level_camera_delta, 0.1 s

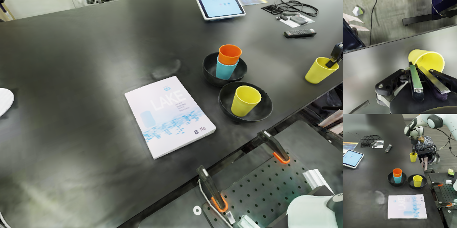R 643 396 547, -13 99 -3, -94 -13 -30, 6. Camera 469, 3 81 59, 100 -3 0

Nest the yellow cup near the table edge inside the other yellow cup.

R498474497499500499494
